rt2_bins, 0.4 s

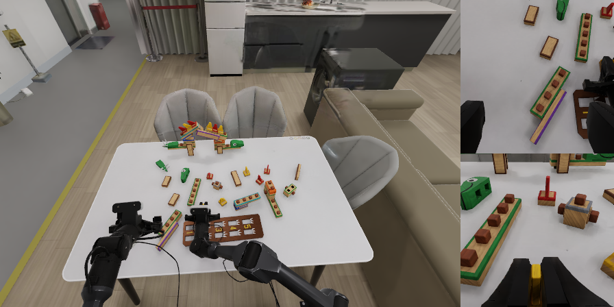R 436 123 31, 97 0 -25, 0 -100 0, 5. L 270 300 233, 68 3 -73, 2 -100 -2, 80. Camera -68 23 907, 69 -3 -72, -5 -100 0

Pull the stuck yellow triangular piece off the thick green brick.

0 128 129 129 128 128 129 147 128 128 128 128 128 128 1
